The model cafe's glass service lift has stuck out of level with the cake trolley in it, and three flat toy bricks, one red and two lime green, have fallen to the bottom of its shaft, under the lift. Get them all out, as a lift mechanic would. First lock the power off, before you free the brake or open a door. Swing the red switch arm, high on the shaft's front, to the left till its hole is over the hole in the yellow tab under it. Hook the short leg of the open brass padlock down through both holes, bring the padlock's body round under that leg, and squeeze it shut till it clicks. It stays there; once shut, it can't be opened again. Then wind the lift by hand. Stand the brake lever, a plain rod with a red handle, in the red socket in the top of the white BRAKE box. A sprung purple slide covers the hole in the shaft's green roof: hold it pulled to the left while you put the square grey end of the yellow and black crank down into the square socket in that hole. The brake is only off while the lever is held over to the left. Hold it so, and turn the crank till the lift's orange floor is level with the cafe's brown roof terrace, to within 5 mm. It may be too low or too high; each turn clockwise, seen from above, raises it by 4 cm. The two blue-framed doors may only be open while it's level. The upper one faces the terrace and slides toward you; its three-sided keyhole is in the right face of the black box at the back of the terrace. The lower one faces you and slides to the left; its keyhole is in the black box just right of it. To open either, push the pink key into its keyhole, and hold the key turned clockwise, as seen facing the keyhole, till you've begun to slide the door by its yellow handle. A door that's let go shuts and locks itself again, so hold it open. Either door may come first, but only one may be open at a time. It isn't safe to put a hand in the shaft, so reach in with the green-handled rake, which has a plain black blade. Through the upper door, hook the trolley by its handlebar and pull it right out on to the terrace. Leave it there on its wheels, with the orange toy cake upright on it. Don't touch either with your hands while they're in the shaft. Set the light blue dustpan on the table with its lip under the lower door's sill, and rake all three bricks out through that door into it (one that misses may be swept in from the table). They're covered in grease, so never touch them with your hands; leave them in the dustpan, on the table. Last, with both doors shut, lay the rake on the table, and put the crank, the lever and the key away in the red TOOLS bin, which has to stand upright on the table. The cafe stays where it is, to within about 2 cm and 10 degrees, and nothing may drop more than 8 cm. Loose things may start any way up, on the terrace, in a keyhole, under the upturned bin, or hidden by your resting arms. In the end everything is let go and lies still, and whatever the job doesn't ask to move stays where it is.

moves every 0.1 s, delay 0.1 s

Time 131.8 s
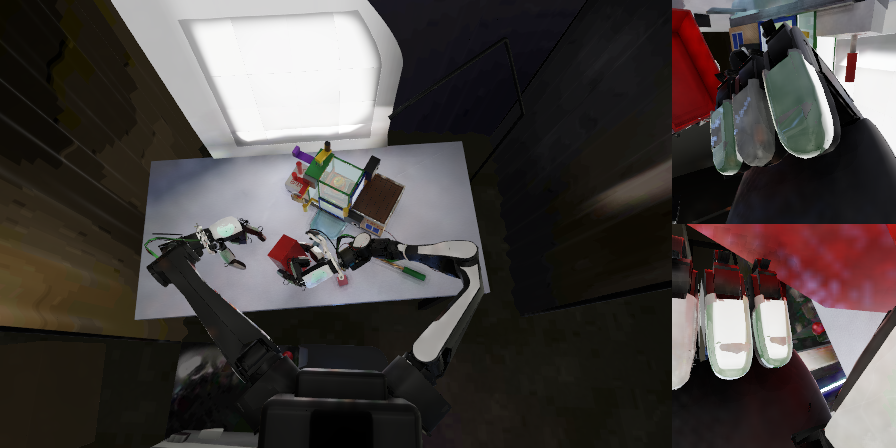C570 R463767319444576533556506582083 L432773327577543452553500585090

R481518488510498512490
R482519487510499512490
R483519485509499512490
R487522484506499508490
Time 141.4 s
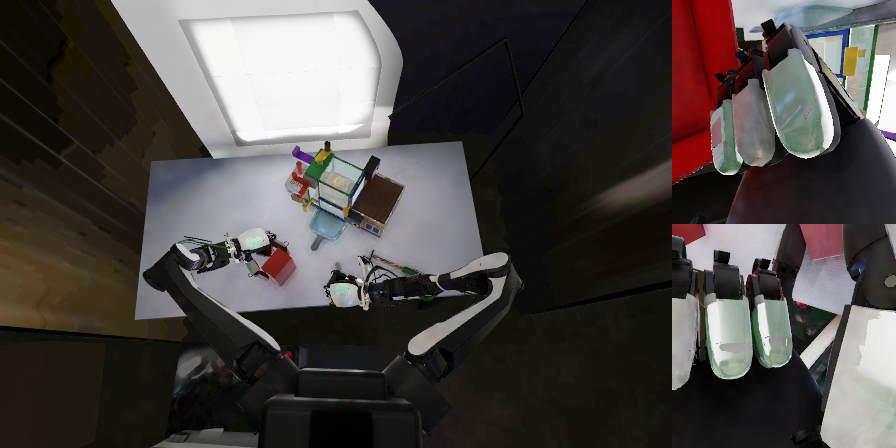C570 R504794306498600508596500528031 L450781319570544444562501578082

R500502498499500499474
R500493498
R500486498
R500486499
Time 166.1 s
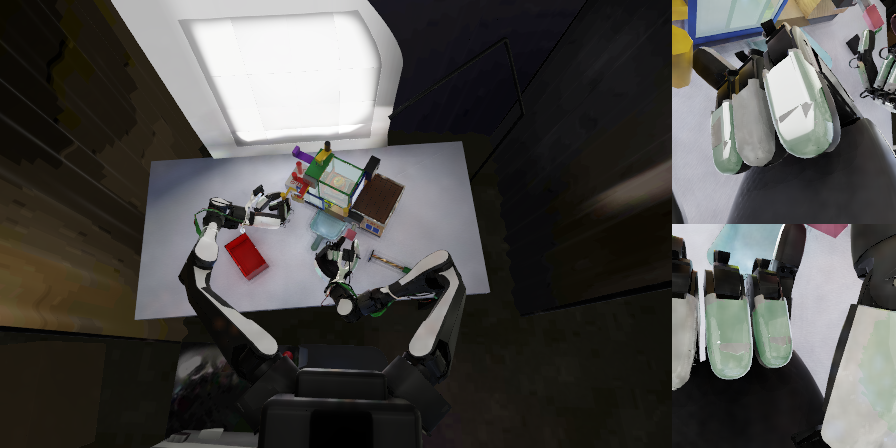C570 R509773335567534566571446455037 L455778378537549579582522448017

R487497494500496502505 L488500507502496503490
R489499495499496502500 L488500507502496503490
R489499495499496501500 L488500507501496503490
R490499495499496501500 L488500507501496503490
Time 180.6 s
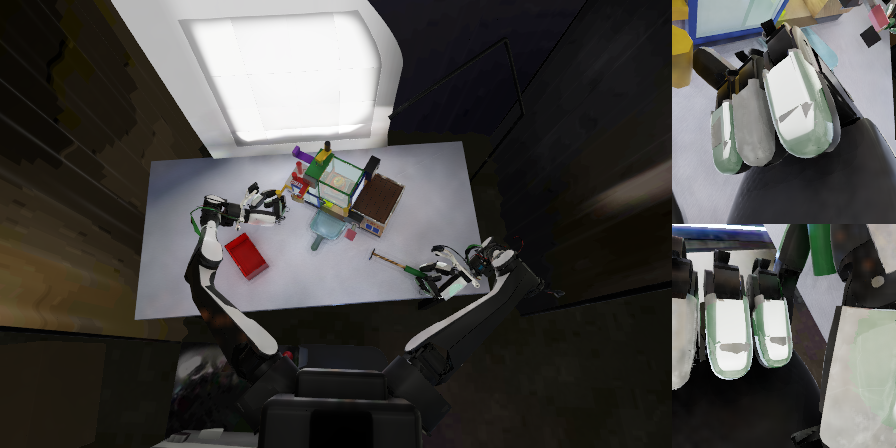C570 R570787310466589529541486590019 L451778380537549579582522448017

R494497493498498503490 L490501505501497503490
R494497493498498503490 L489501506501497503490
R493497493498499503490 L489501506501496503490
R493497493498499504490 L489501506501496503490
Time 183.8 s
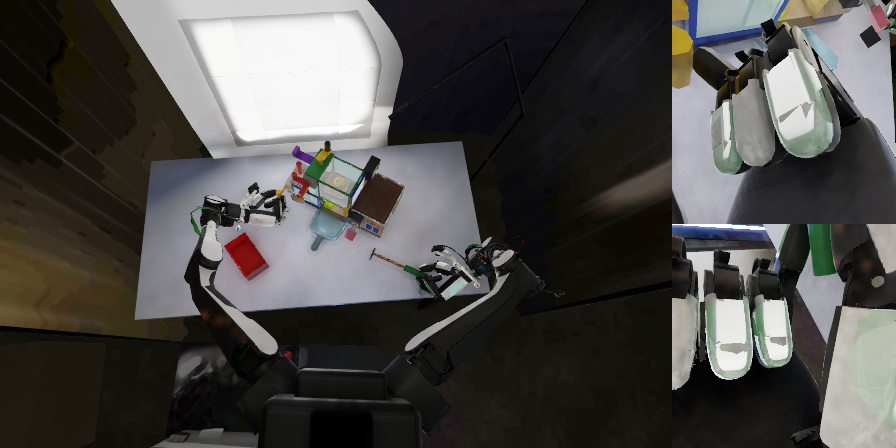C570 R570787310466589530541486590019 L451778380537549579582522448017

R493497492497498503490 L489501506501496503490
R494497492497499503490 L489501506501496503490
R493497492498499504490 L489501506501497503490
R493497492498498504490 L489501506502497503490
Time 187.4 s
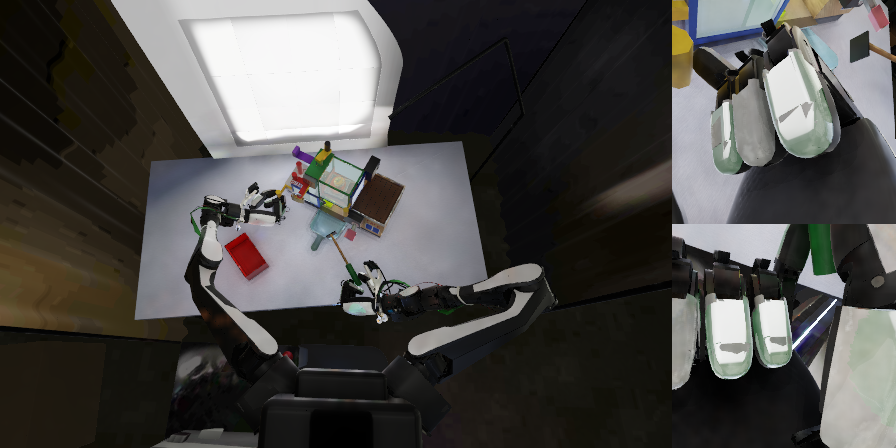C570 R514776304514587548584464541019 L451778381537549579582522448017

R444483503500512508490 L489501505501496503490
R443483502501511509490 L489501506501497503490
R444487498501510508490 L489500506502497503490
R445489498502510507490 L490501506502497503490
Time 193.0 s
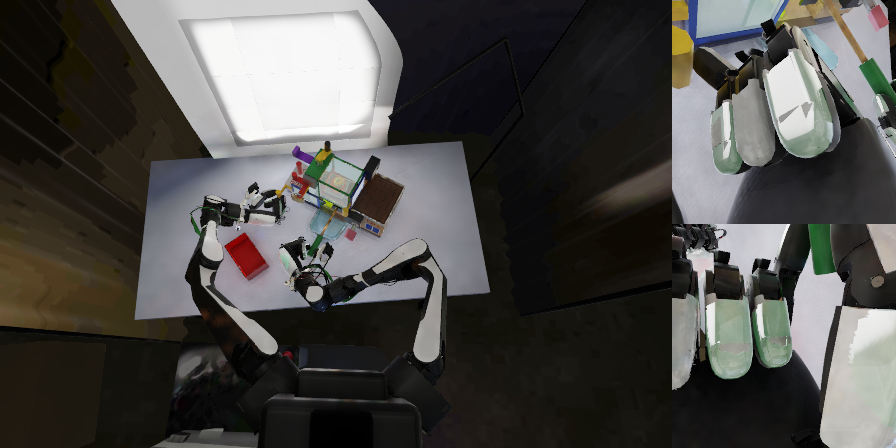C570 R480776330532591526587483453019 L451778381537549579582522448017

R508495524 L489501505501496504490
R508494524 L489501506501497503490
R508494524 L489501506501497503490
R506495522 L489501506502497503490
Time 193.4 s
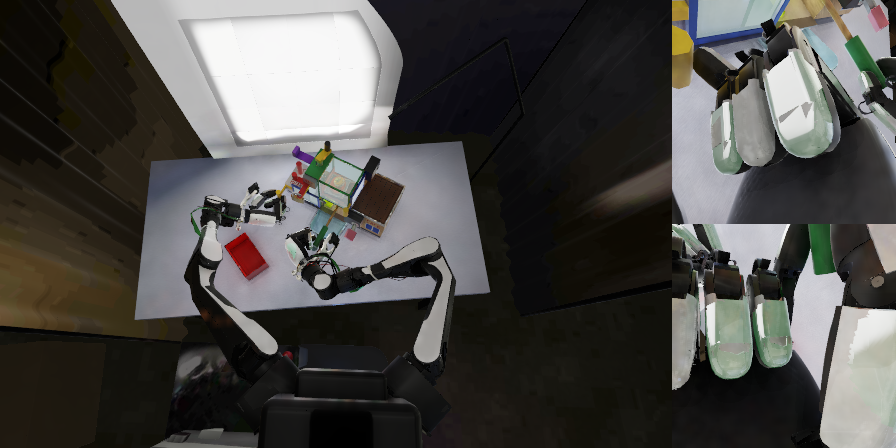C570 R485776338531591526587483454019 L451778380537549579583522448017

R504495519 L489500506501496503490
R502496515 L489501506501496503490
R501496514501497501490 L490501505501497503490
R498496508501497501490 L490501505501497503490
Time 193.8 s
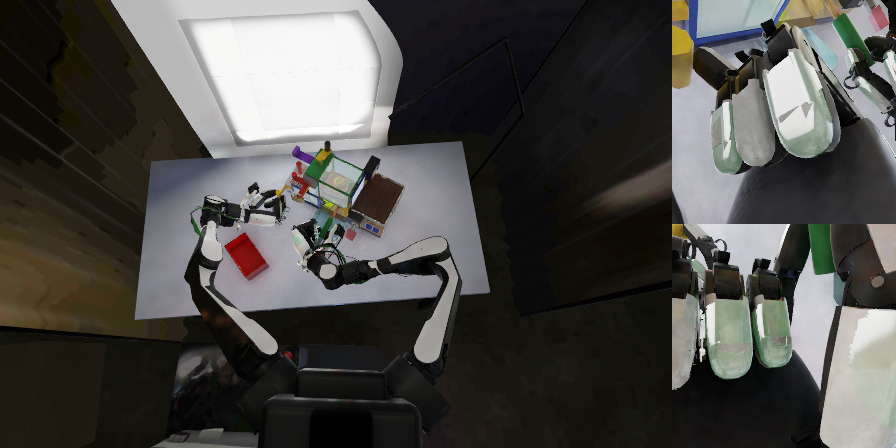C570 R489777345532591526587483453019 L451778381537549579583522448017

R496495503502497500490 L489500506502497503490
R493500500502497500490 L489501506502497503490
R491506498501496501490 L490501506501497503490
R491510497501496501490 L490501506501496503490
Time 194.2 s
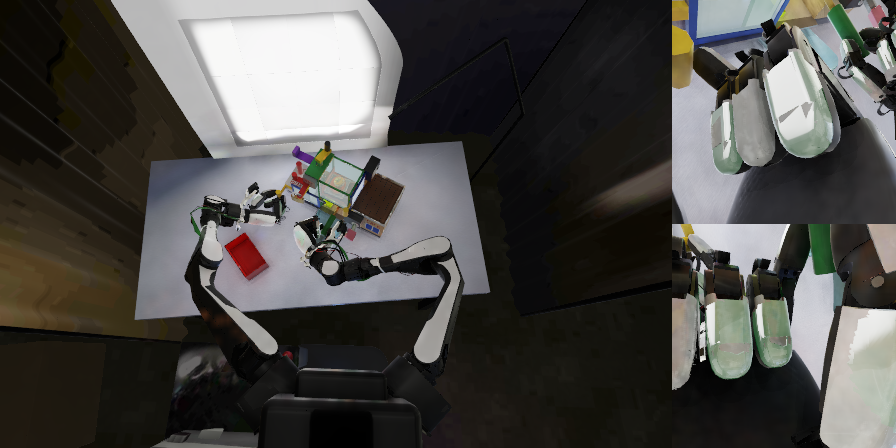C570 R490777347532591527586484452019 L451778381537549579583522448017

R490512495500496500490 L490500506501496503490
R489512493500496500490 L489501505501497503490
R488511491500495501490 L489501505501497504490
R486506487500495501490 L489501506501497504490
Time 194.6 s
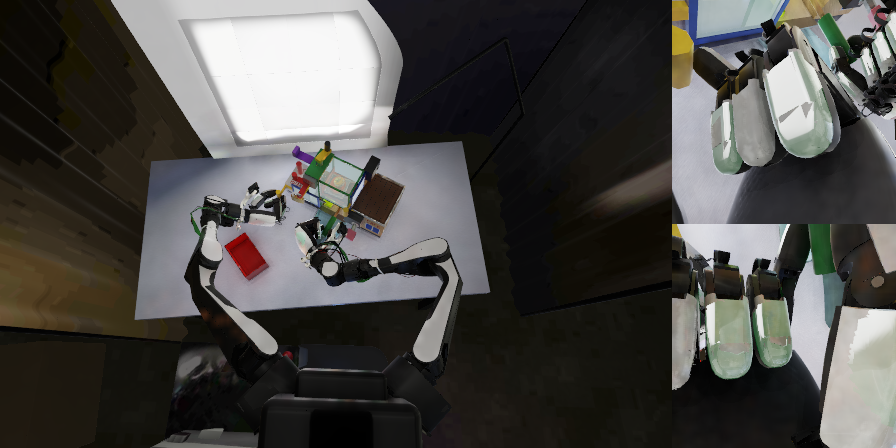C570 R491782347532591527586484451019 L451778380537549579583522448017

R484502483500496500490 L489501506501496503490
R482499481500496501490 L489501506501496503490
R480498479500495501490 L489501505501497503490
R478497476500494501490 L489501506501497503490
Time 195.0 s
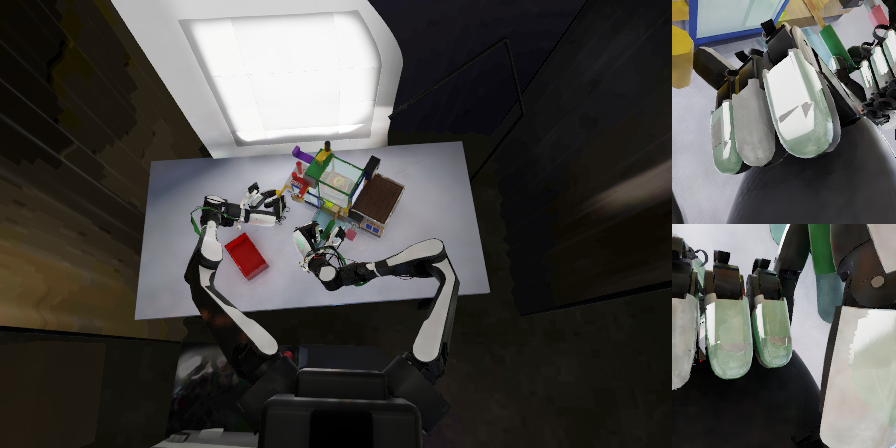C570 R489783344533591526585483451019 L451778380537549579583522448017

R477497473501495502490 L489501506501497503490
R476497472500495502490 L490501505502496503490
R476498470500494501490 L490501505501496503490
R475498470500494501490 L490500506501496503490
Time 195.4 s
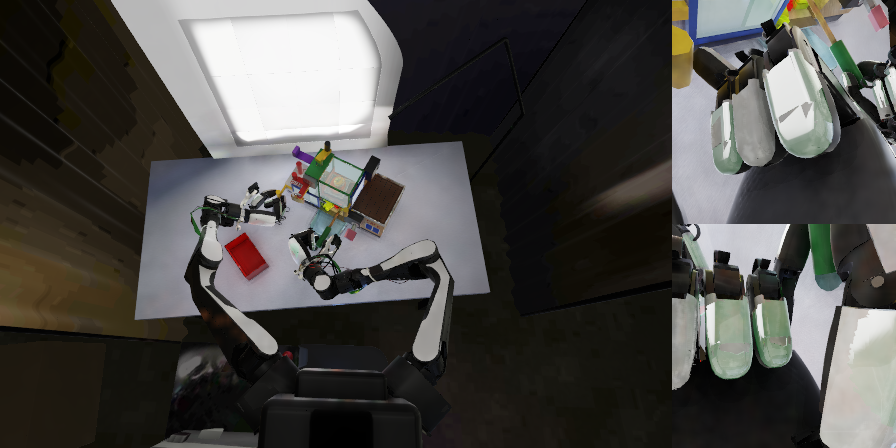C570 R486783338533590527585483450019 L451778380537549579583522448017

R475497470500494502490 L489500506502497503490
R476497470500495502490 L489501506501497503490
R476496471500494502490 L489501506501497503490
R474496471499494502490 L489500506501497503490
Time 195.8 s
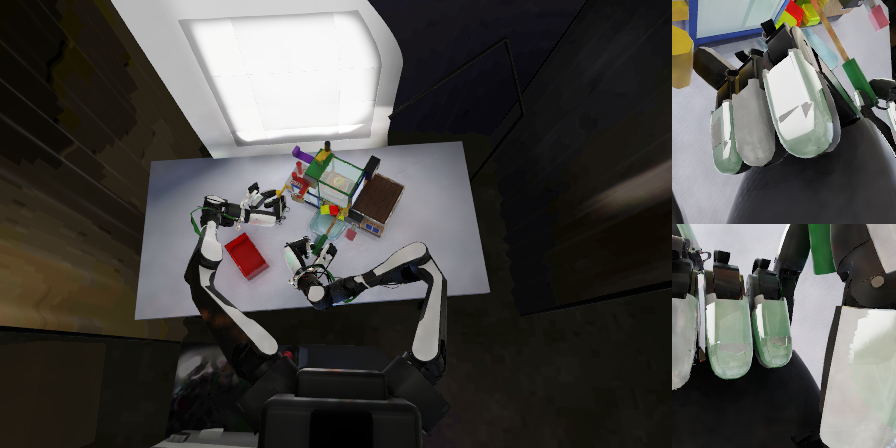C570 R482783331534590527585483450019 L451778381537549579583522448017

R474496472499494502490 L489501505501497503490
R478495479500493503490 L490501505501496503490
R480491482500494502490 L490501506501496503490
R483486483501495502490 L490501505501497503490
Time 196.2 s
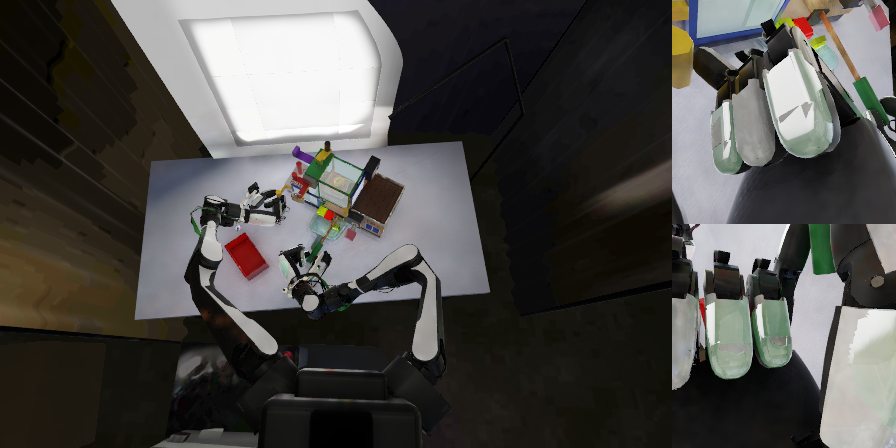C570 R478783324534590526585483451019 L451778381536549579583522448017

R482480484501495502490 L489501505501497503490
R483476486501495503490 L489501506501497503490
R485481491501495503490 L490501506501497503490
R487487494501495502490 L490501505501497503490
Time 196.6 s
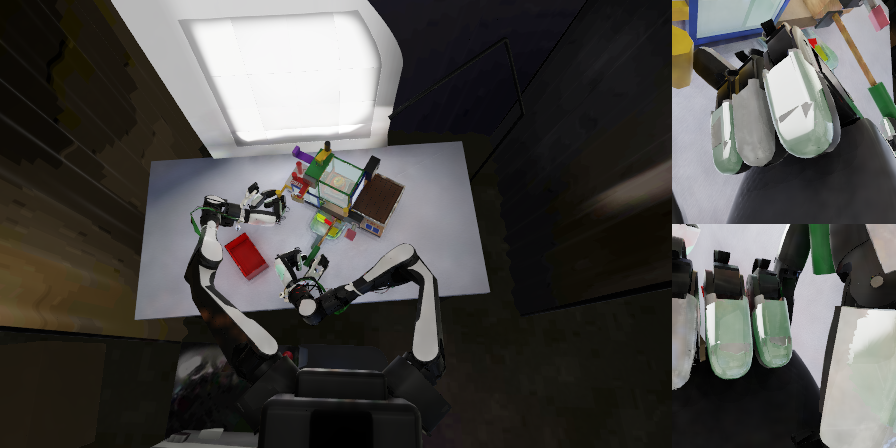C570 R476778321533591526586483451018 L451778381537549579583522448017

R490493495501496502490 L489501505501496503490
R490495495501496502490 L490501505501496503490
R490495495500496502490 L490501506501497503490
R491496495500496501490 L489500506501497503490
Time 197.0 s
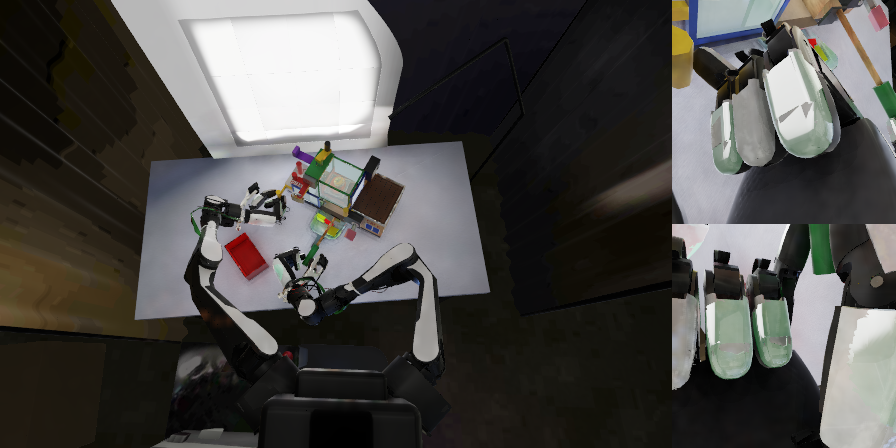C570 R476777321533591527586483452018 L451778380536549579583522448017

R491495495501496502490 L489501506501497503490
R490495496501495502490 L490501505501497503490
R490495495501495502490 L490501505501496503490
R491496495500496501490 L489501505501496503490
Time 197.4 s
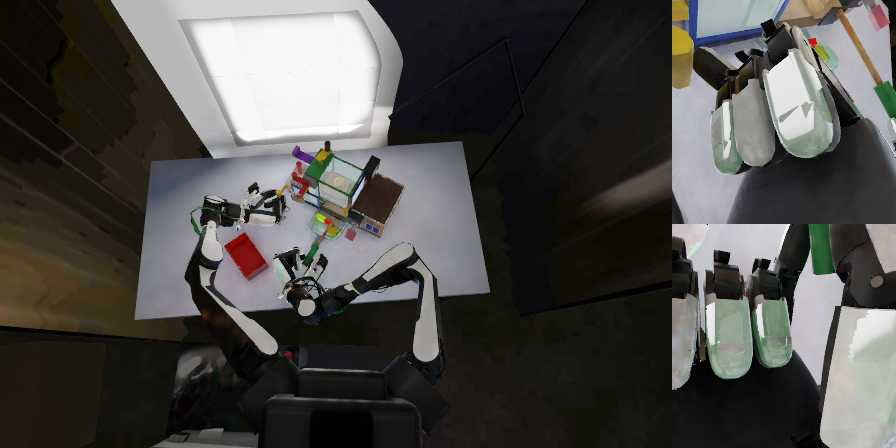C570 R475777321533591527586483452018 L451778381537549579583522448017

R492496495500496501490 L489501506501497503490
R491496496501496502490 L489500506501497503490
R491495497501496502490 L489500506501497503490
R491496496501496501490 L490501505501497503490
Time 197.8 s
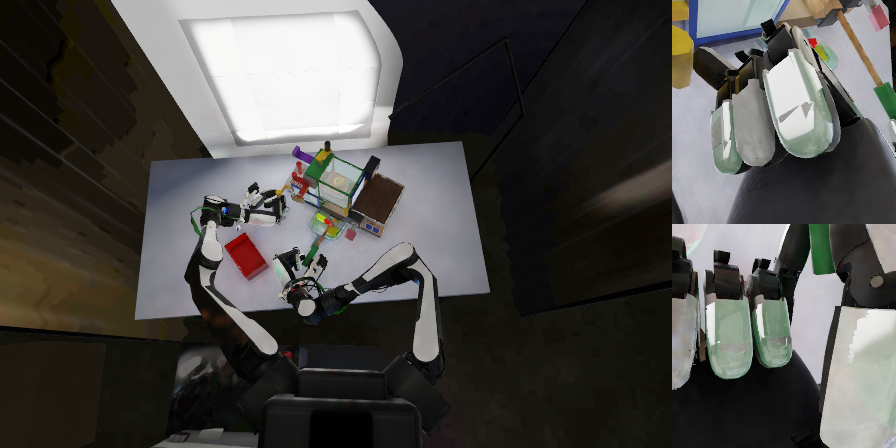C570 R475777320532591526586483452018 L451778381537549579583522448017

R491496495501496501490 L490501505501496503490
R491496495501496502490 L489501506501496503490
R491496495501496502490 L489501505501497503490
R492496495500496501490 L489501506501497503490
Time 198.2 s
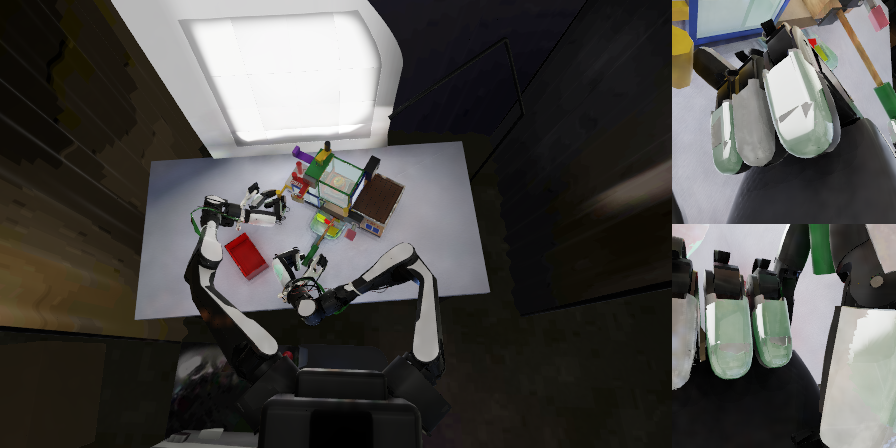C570 R475777320532591527586484452018 L451778380536549579583522448017

R492496496500496501490 L489501506501497503490
R491496496501496501490 L490501505501497503490
R491495496501496502490 L490501505501496503490
R491495496501496502490 L490501505501496503490
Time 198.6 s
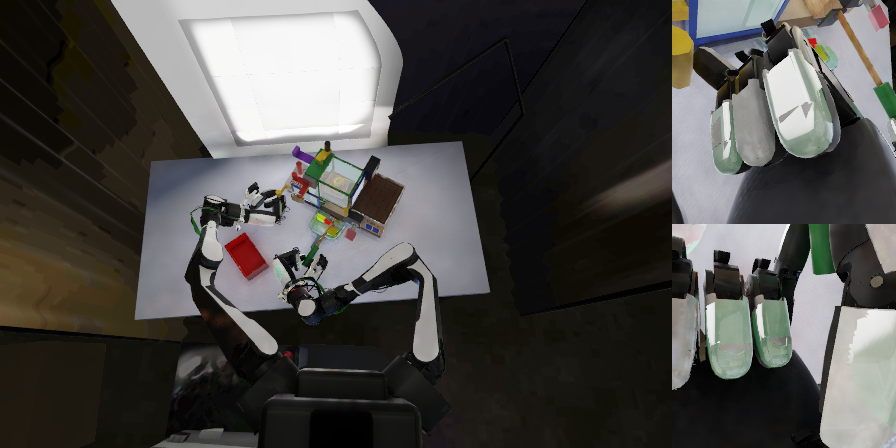C570 R475777320533591526586483452018 L451778381537549579583522448017

R491496496501496502490 L489500506501497503490
R491496496501496502490 L489500506501497503490
R491496495500496501490 L489501506501496503490
R491496495500496501490 L489501505501496503490
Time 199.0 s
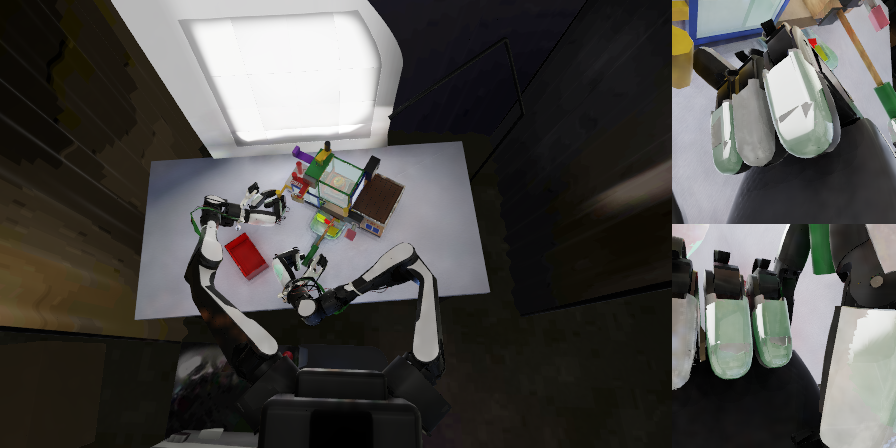C570 R475777320532591527586483452018 L451778381537549579583522448017

R491496496501496502490 L489501505501497503490
R491495497501496502490 L489500506501497503490
R491496496501496501490 L489500506501497503490
R491496495501496501490 L490501506501497503490
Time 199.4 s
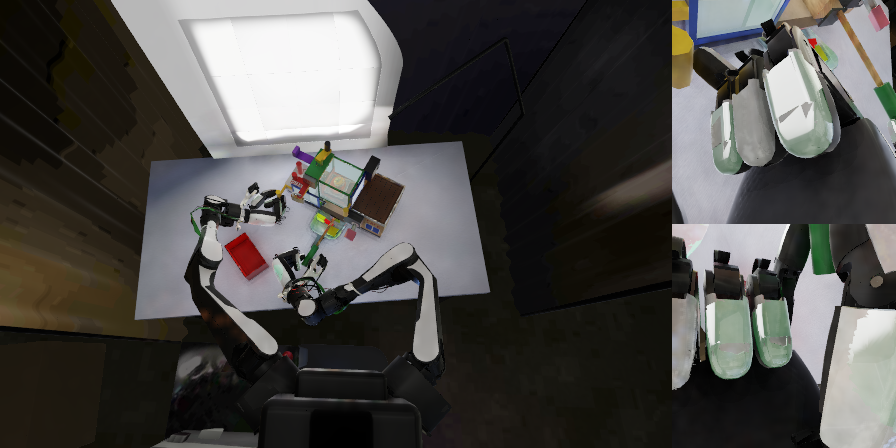C570 R475777320532591526586483452018 L451778381536549579583522448017

R491496496501496502490 L489501505501497503490
R491496496501496502490 L489501505501496503490
R492496496500496501490 L490501506501496503490
R492497495500496501490 L490500506501497503490
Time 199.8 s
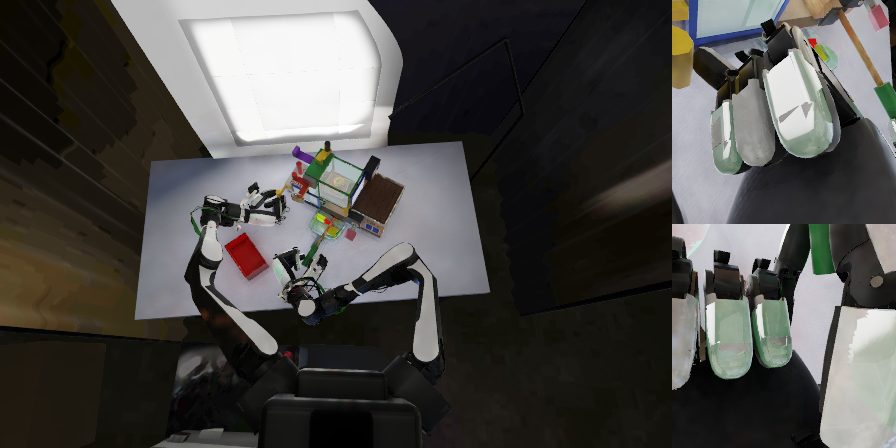C570 R475777320532591527586483452018 L451778381537549579583522448017

R491496496501496502490 L489500506501497503490
R491495496501496502490 L489501506501496503490
R491496496501496501490 L489501505501496503490
R491497495500496501490 L489501505501497503490
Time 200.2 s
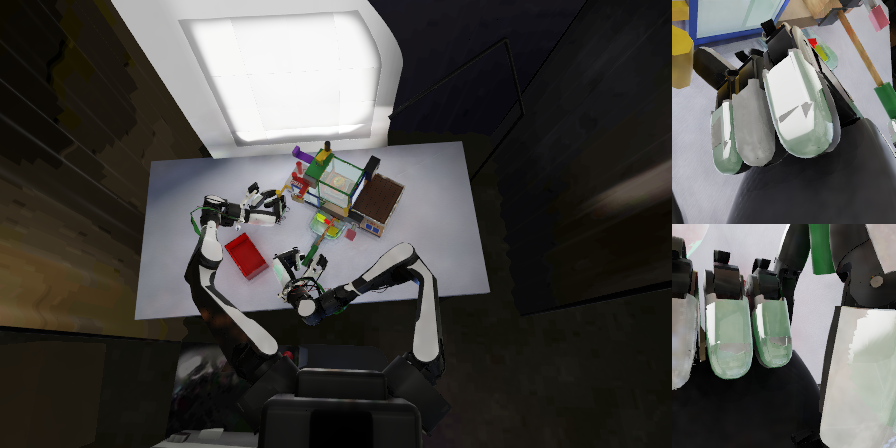C570 R475777320532591527586483452018 L451778381536549579583522448017

R492496495500496501490 L489501506501497503490
R491496496501496502490 L490500506502497503490
R491495497501496502490 L490501505501497503490
R491496496501496502490 L489501505501496503490
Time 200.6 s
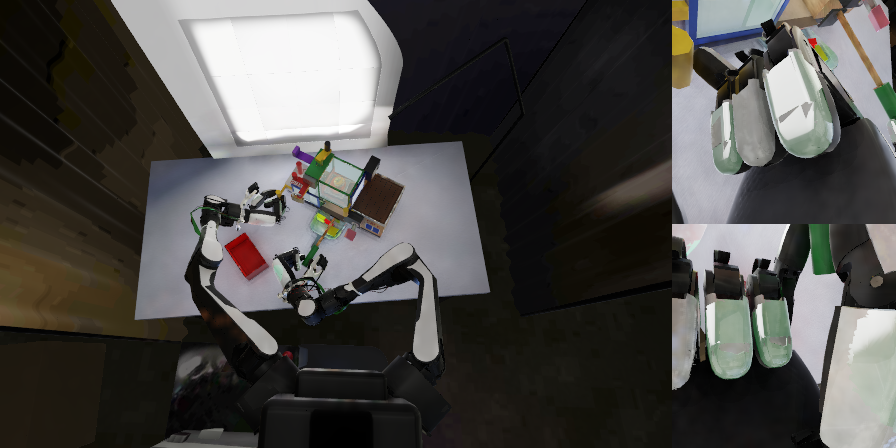C570 R475777320532591526586483452018 L451778381537549579583522448017

R492496496501496501490 L490500506501496503490
R491496496501496501490 L490500506501497503490
R492496496500496501490 L489500506502497503490
R492496495500496501490 L489501506501496503490
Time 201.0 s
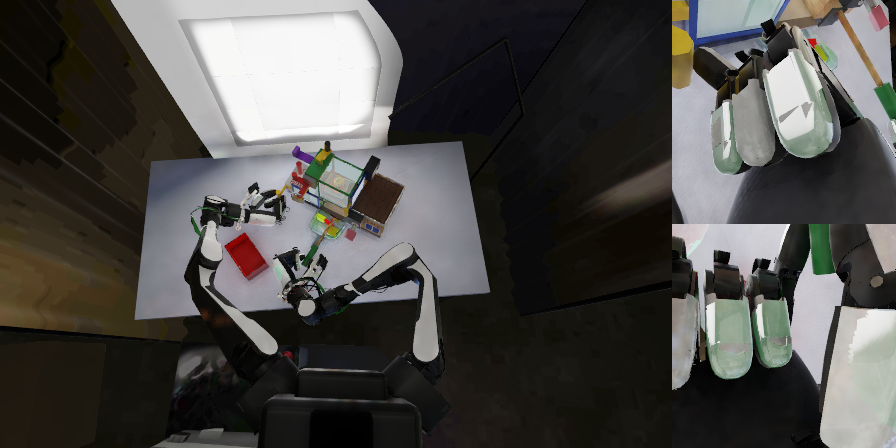C570 R475777320533591527586483452018 L451778381536549579583522448017

R491496496501496502490 L489501505501497503490
R491495496501496502490 L489501505501497503490
R491496496501496502490 L489501506501497503490
R491496496501496501490 L490500506502497503490
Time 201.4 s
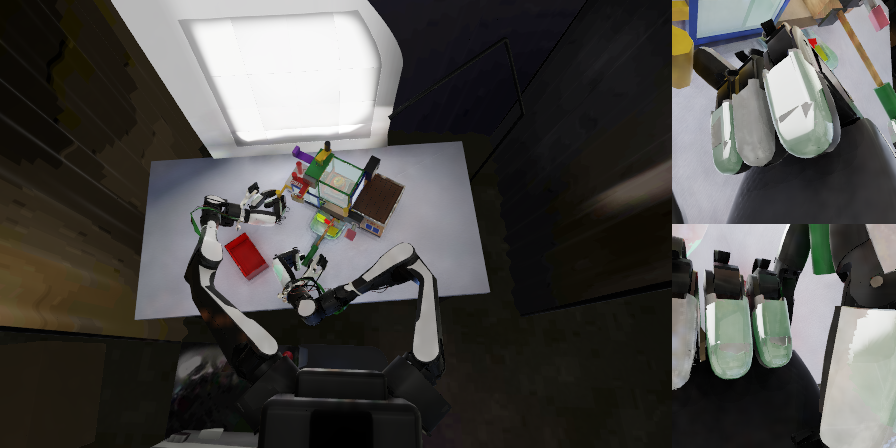C570 R475777320532591527586483452018 L451778381537549579583522448017

R491496496501496501490 L490500505502497503490
R492496495500496501490 L490501505501496503490
R492496495500496502490 L489501506501496503490
R492496496501496502490 L489500506501497503490
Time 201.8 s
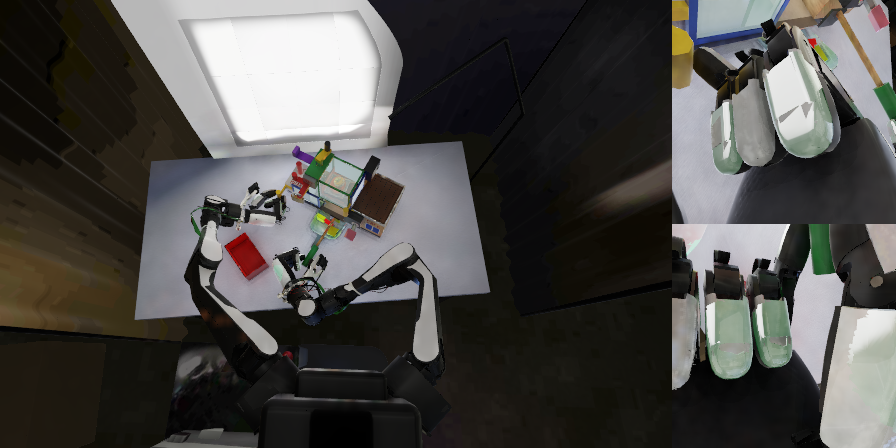C570 R475777320533591526586483452018 L451778380537549579583522448017

R491495496501496502490 L489500506501497503490
R491496496501496501490 L489500506501496503490
R491497496501496501490 L489501506501496503490
R492497496500496501490 L489501505501497503490
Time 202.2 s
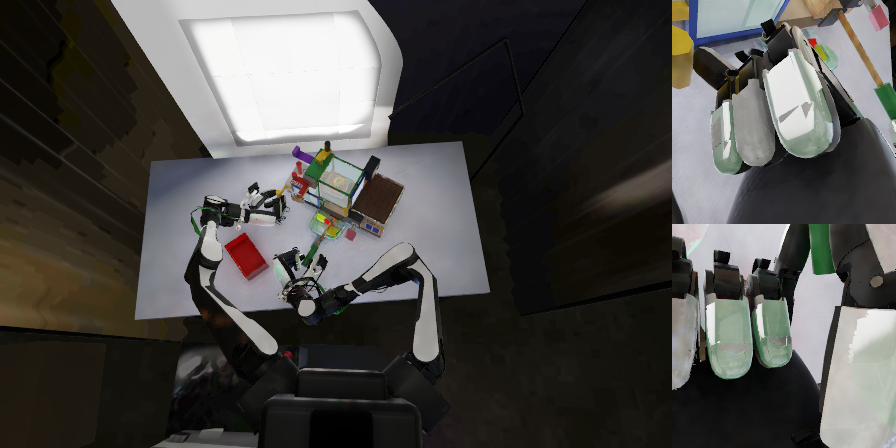C570 R475777320532591527586483452018 L451778380536549579583522448017

R492496496500496501490 L494501503501497503490
R492496496501496502490 L499500501501497503490
R491495496501496502490 L507501496501497503490
R491496496501496501490 L514500493501497503490
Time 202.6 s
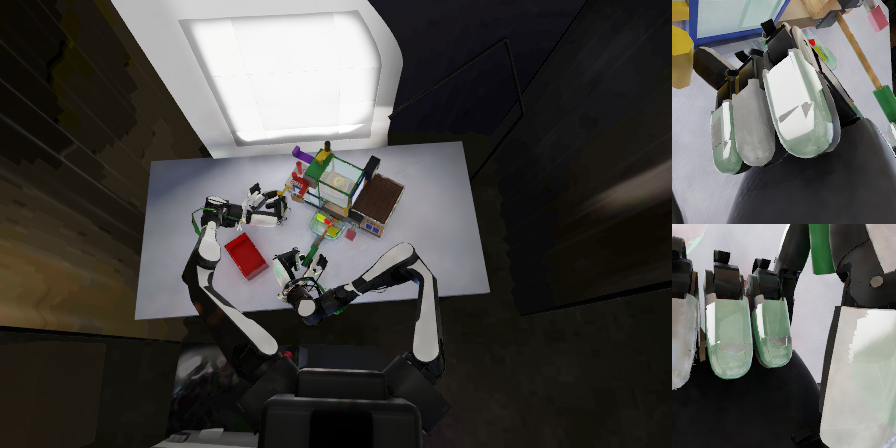C570 R475777320532591527586483452018 L453778380536549579583523449017

R492496496500496501490 L518500490501497503490
R492496496501496502490 L520500489501498502490
R491496496501496502490 L521500488
R491496496501496501490 L522500488
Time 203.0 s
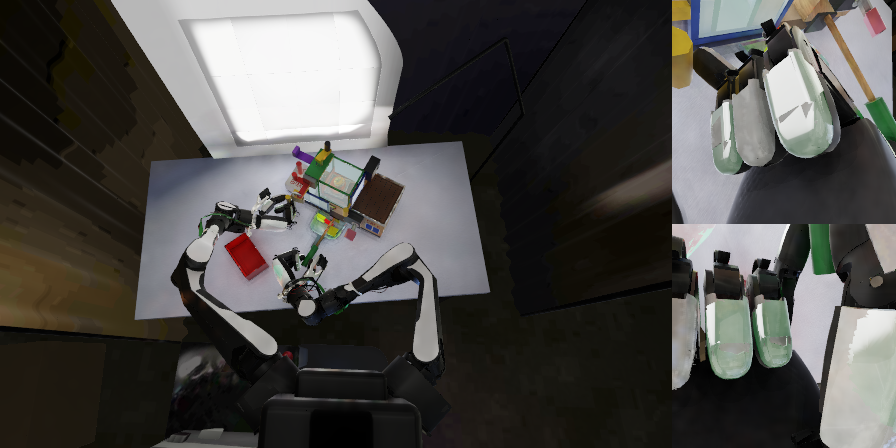C570 R475777320532591527586483452018 L461778375534549580583524450017

R492496495500496501490 L522500488
R492496496500496501490 L523500487
R492496497501497502490 L523499487
R491495496501496502490 L521499488
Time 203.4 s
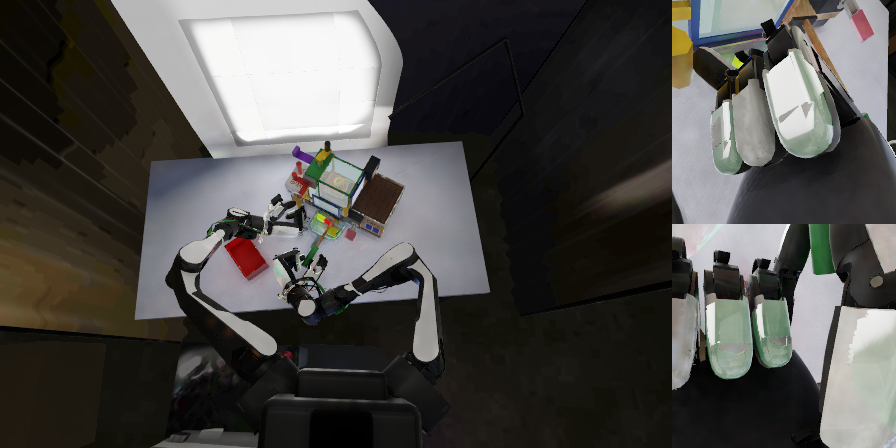C570 R475777320533591526586483452018 L470778370533549580584524451017

R491495496501496501490 L512500492
R491496496501496501490 L504500497501500501524
R491496496501496502490 L499500499501500501524
R492496496501496502490 L499500500501500501515
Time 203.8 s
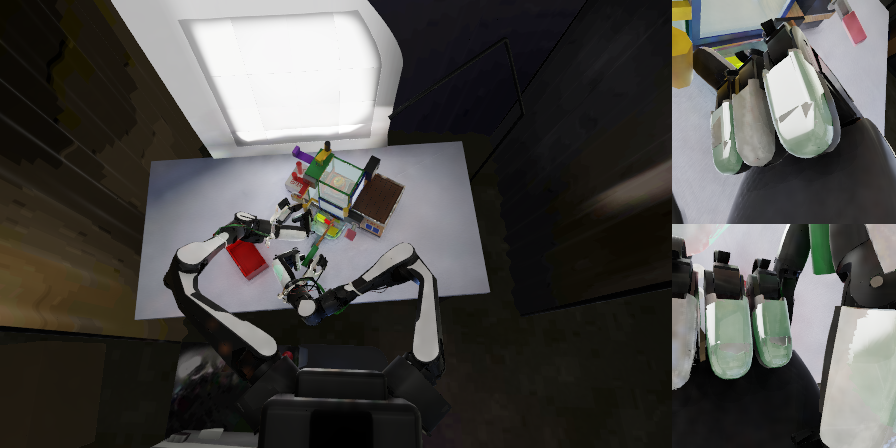C570 R475777320533591526586483452018 L474778368532549581584526452020

R492496496501496501490 L500499497499500499511
R492496496500496501490 L500499497499501499508
R491496496500496501490 L500499497499501499506
R491496496501496502490 L500499497499501499505
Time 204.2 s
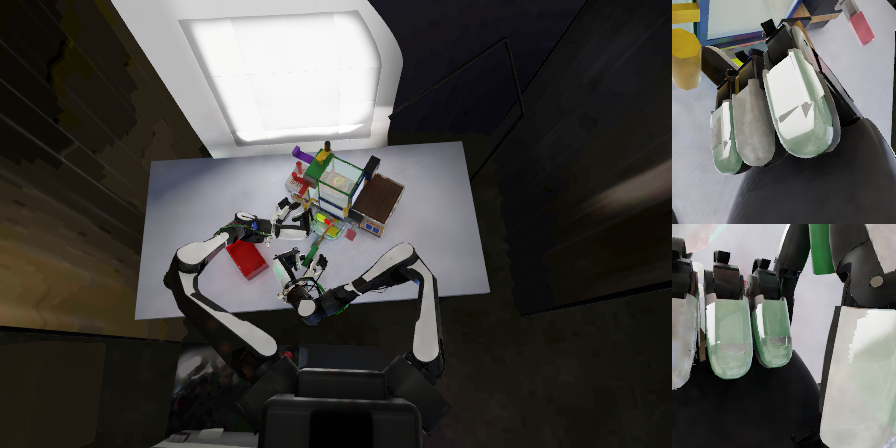C570 R475777320533591526586483452018 L474779368530548582584527453028

R491495496501496502490 L500499496499501499505
R491496496501496502490 L500499496499501499505
R492497496501496501490 L498496491499501499505
R492496496501496501490 L496493486499501499505
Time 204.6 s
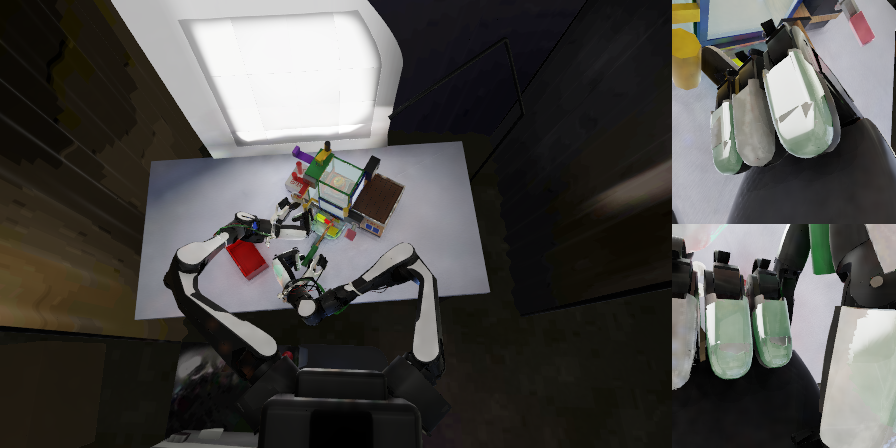C570 R475777320532591527586483452018 L474778368530548582584527453029

R492496495500496501490 L496492485499501500505
R492496495500496502490 L496495489499501500505
R491496496501496502490 L496496491499501499505
R491495497501496502490 L496496490499501499505
